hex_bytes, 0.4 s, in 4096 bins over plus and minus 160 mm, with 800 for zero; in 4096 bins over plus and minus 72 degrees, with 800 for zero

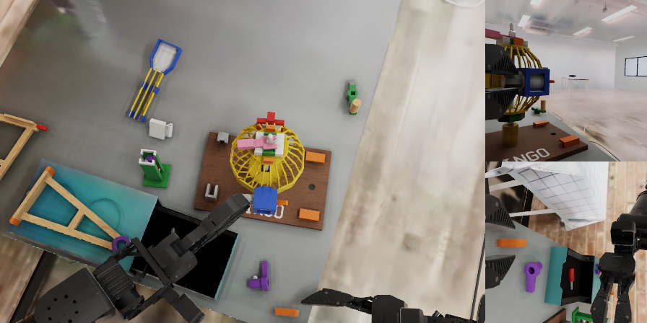R 121 980 46, -92 39 8, 9 0 100, 35. L -5 871 228, 75 4 66, -2 100 -4, 18. Camera 1013, 0 94 33, 100 0 0

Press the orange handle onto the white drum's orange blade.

803802869800800800AE9800800800800800800FFF
